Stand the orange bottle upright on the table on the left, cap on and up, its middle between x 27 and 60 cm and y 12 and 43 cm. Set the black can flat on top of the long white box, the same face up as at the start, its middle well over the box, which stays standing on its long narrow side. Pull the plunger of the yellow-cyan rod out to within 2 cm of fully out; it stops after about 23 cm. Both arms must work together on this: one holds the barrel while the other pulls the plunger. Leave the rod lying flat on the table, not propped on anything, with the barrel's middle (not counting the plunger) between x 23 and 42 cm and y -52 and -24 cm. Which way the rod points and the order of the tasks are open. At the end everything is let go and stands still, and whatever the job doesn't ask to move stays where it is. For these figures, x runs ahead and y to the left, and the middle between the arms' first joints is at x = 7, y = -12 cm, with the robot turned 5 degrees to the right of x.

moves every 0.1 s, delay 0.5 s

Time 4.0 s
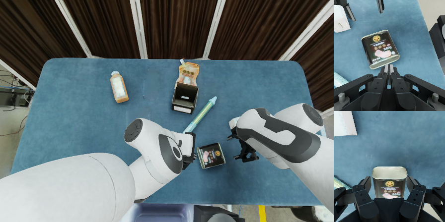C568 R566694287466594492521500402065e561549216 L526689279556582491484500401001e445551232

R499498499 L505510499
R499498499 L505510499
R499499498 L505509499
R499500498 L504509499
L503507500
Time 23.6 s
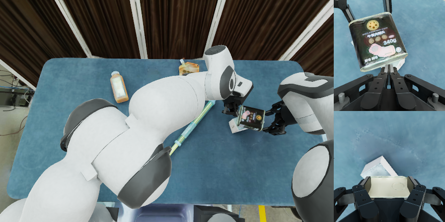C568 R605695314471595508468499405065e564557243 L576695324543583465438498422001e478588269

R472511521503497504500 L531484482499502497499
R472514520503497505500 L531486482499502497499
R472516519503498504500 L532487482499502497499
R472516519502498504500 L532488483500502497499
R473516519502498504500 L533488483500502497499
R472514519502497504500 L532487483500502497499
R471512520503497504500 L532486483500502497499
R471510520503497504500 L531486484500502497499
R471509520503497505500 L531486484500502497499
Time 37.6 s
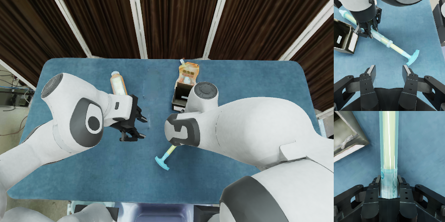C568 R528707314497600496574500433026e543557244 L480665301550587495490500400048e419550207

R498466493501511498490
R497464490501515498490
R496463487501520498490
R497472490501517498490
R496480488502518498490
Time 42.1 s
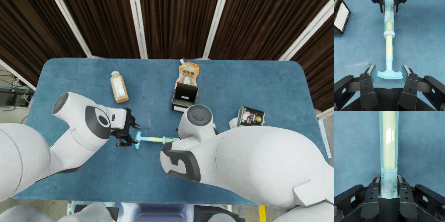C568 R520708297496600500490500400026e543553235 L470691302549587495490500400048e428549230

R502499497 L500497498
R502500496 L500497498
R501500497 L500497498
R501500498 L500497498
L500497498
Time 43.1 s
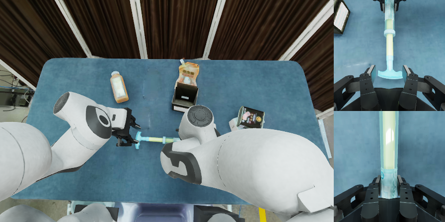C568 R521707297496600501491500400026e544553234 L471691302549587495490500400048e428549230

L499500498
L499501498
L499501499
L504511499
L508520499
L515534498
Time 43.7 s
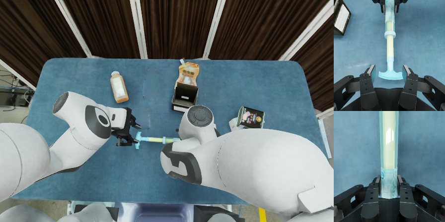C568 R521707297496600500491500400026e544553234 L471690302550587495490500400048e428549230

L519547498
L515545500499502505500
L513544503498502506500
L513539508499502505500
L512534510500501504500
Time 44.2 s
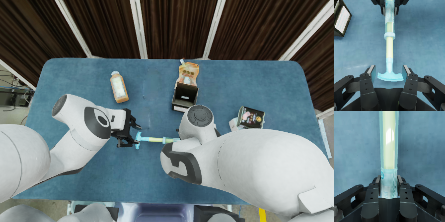C568 R521707297496600500491500400026e544553234 L472691301552585496492501400048e428549230

L511531509500501505500
L508526507499501505500
L506521507499501505500
L505517507500501504460
L504514507500501504460
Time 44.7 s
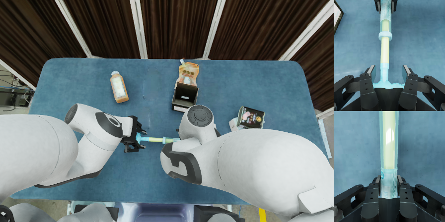C568 R521707297496600500491500400026e544553234 L477700299553585496492501400048e435551239

L503514506500501504460
L503514505500501504469
L503514501499501503484
R498500501 L501514500499501503484
R497500500 L499512500499501503484
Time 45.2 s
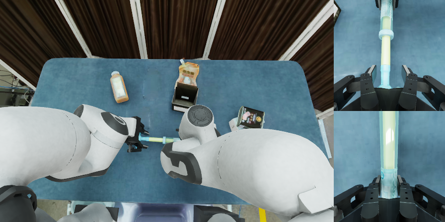C568 R521707297496600500491500400026e544553234 L479704299553585496492500400038e439553244

R497500500 L498509499
R497500500 L498505499
R497500500 L498501499
R497500501 L498498500
R498500501 L484497501
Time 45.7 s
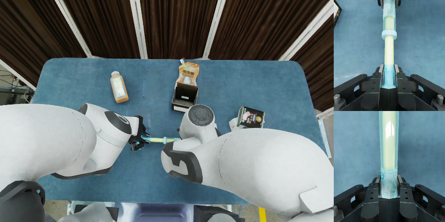C568 R521707297496600500491500400026e544553234 L480706301551586496491501400016e441554245

L471496502
L457496503
L445496502
R502502498 L444495501
R502502498 L445493500
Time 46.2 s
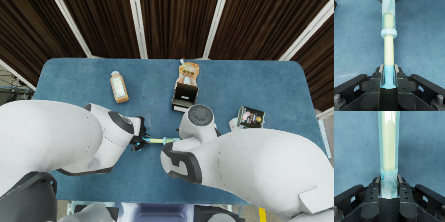C568 R521707297496600500491500400026e544553234 L480708301549587495490500400016e443555248

R502503497 L448491500499500497490
R503503497 L453490499499500496490
R503503497 L453489499499500496490
R503503497 L453489499499500496490
R503503497 L455489499499500496490
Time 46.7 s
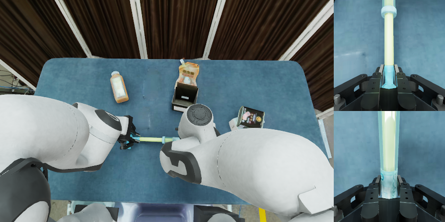C568 R520706298496600501491500400026e544553234 L466710303547588496490501400016e440555249

R502502497 L454489500499500496490
R502502499 L454489501499500495490
L455490503499500495490
L454491503500500496490
L454492503499500496490
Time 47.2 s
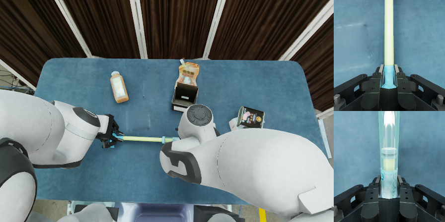C568 R520706298496600501491500400026e544553234 L447710304546589496490500400016e434555251

L458492502499500497490
L463492502499500497490
L469492501499500497490
L474491500499500496490
R500503500 L477493500499500496490
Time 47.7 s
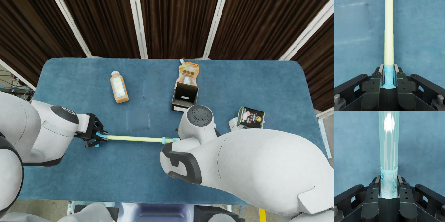C568 R520706297496600500491500400026e544553234 L431710306547588496490501400016e429555253

R500505500 L476495500
R501510500 L476501500
R501514499 L477505500
R502514500 L478505500
R504514500 L480506501
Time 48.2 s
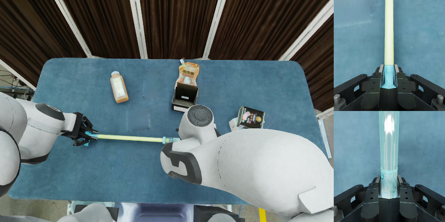C568 R521706297496600501490500400026e544553234 L420710307548588496490501400016e426557255

R504513502 L482506502
R505510503 L483503503
R505508503 L485503503
R505508503 L488504503
R505506503 L488504503
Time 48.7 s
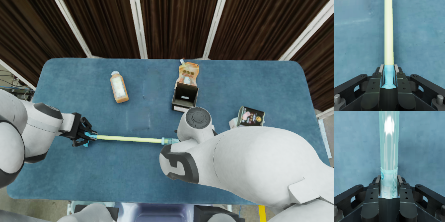C568 R519709297496600501491501400026e543554236 L419711306550586494489499401016e426558258

R505507504 L490504502
R504507504 L492505502
R504506504 L492504502
R504505504 L492504502
R503503505 L491504502
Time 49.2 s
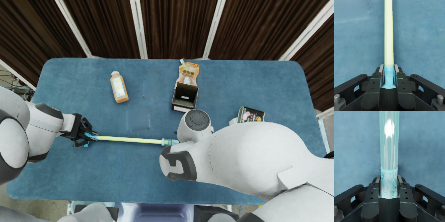C568 R519712296496600501490501400026e542555239 L419713306550586494489499401016e426559260

R503502505 L491504501
R503501505 L491503501
R503501505 L491503501
R503501505 L491503501
R503501505 L491503501
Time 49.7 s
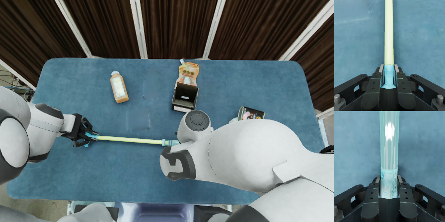C568 R520713296496600501490500400026e541556241 L419713306550586494489500401016e426559260

R502501504 L490503501
R502500503 L490503501
R502500502 L490503501
R502500502 L490503500
R502499502 L490503500
R501499502500500500522 L490503500500499501524
R501499501500500500522 L489503500500499501524
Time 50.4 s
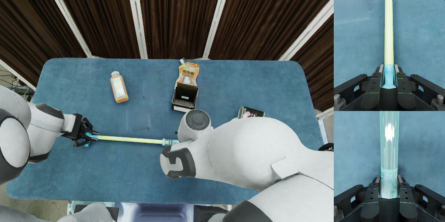C568 R520714297496600500491500400026e541556242 L420713307551586494489500401016e426559260

R501499501500500500522 L489503500500499501524
R500499501500500500516 L492502500500499500515
R497499500500500500505 L498498500
R494499499 L501497500
R494499499 L502497500
R494499499 L503497500
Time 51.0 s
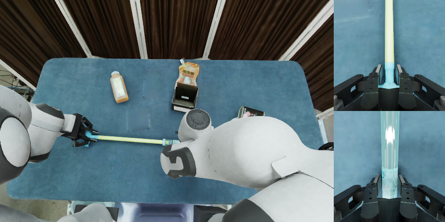C568 R521714297496600500490500400038e541556242 L418714307549587495489500401032e426559261

R494499499 L504497500
R495499499 L504497500
R497499500 L504497500
L503497500
R500485500 L506485499
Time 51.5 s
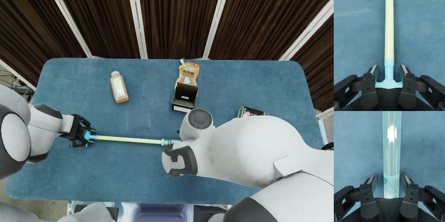C568 R522714297496600500490500400048e542556242 L416715307549587495490500400040e425560262

R501471500 L507473499
R506452499 L498457501
R511435498 L489444503500500500500
R520431495 L492449512501504499500
R528434493502500499500 L499459520502508499500
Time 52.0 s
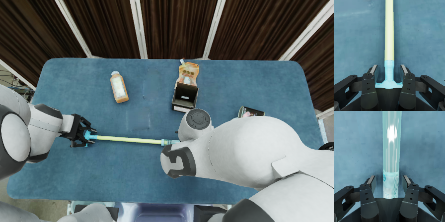C568 R521714297496600500491500400048e542556241 L417715307549587495490500400040e425560261

R534441489 L505474525501511500500
R532459488502499498500 L506487519498510501500
R533464488502498498500 L508495521497511502500
R535465488502497498500 L509500524497513503500
R537462488501497498500 L509502529496515504500
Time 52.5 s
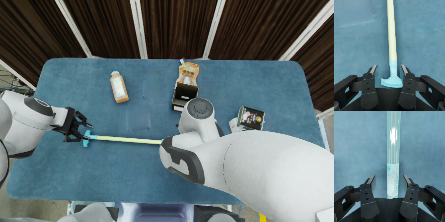C568 R521699299496600498490498401048e545551228 L415703310550587493485500401040e423556253

R533467490502498499500 L506505524496513504500
R533464489502498499500 L505505526497514504540
R534463489502497498500 L505505527497515504540
R537460488502497498500 L505503530498516503540
R531466490502498498500 L503502525498514503531
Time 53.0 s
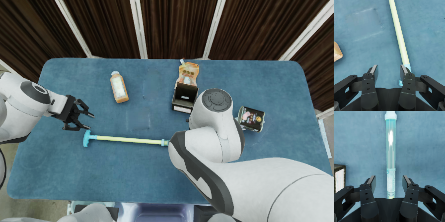C568 R529684297498600498489498401048e551549208 L419695319550586489471504404040e424555252

R532464491502498498500 L503502526498514503519
R533463491502497498500 L503502527498515503506
R535460491501497498500 L505501531499517503500
R530466492502498499500 L503502526499514503500
R531465492502498499500 L503502528499515504500
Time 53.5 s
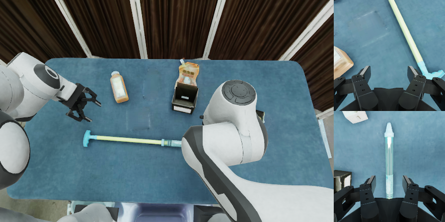C568 R538672295499600498489498401048e555550194 L423695330546586480456503410072e427559260

R532464491502497498500 L503501529499516504500
R535461490501497498500 L504500533499518504500
R529468491501498498500 L502500528499514503500
R527471492501498498500 L504500533499516503500
R525474492501498498500 L504500537500519504500
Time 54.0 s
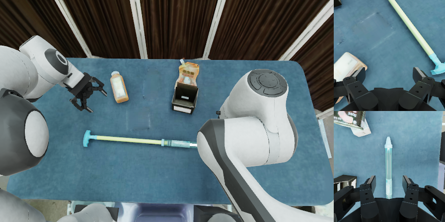C568 R547659294500600499489499401048e556553183 L427694339542587472441503419085e429564268

R522479492501497498500 L503499536500518504500
R517486493501497499500 L505498541500519504500
R513492493 L506498544500520504500
R510496493 L504499540500518504500
R509498493 L503499539500517504500
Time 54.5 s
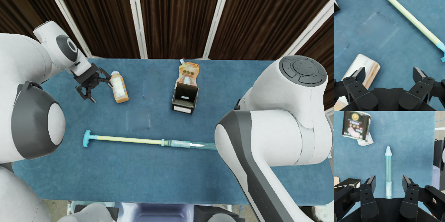C568 R556647292501600499489499401048e556555176 L432693349536587466428503431085e432570275

R509498493 L501500536500516504500
R508498494 L499499532500514503500
R506499495 L497498529500512503500
R503500496 L496498525500510503500
R500502497 L495498522501509503500
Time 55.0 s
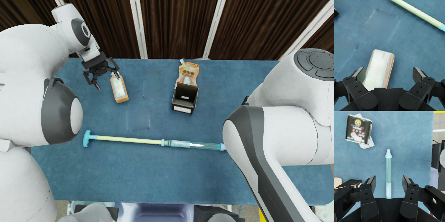C568 R558643292501600499490499401048e556556174 L437691362527587459414503449085e434579283

R499503498 L495497519501507503500
R499502500 L495497517501507503500
R499501501 L496497516501506503500
R499500502 L496497515501506504500
R499500502 L496497514500506504500
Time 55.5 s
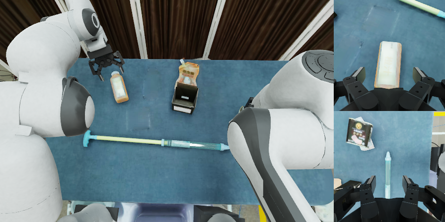C568 R561642291502600500492500400048e555557173 L440691371520587456407502462085e436588289

R499500502 L495497511500505504500
R499500502 L494498509501503503500
R499500502 L493498508501502503500
R499500502 L493498506501502503500
R499500502 L494497505501502503500
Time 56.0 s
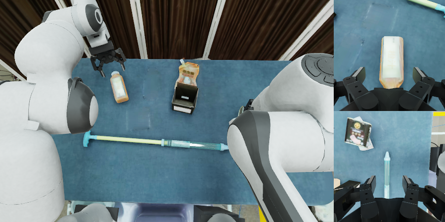C568 R561643290502600499492500400048e555557172 L441691375518588455405503468085e436592292

R499500502 L495497505501502503500
R499500502 L496497504
R499500502 L498498503
L498500501
L499501500
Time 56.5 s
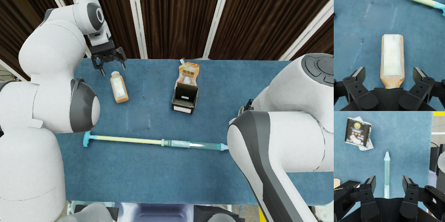C568 R561643290502600499492500400048e555557172 L441691376516588454405502470085e436595293

hold
hold
hold
hold
hold
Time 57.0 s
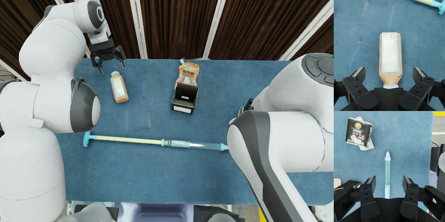C568 R561643290502600500492500400048e555557172 L440690378513588455404500472085e436595293

L501511494
L502524489
L504535483
L505540480
L505537479
L504526483
L504519486
L504514488
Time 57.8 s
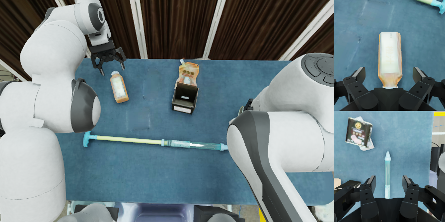C568 R561643290502600500492500400048e555557172 L440693377513588455404500472085e436596294

L504512489
L504511489
L503510490
L503509490
L503508490
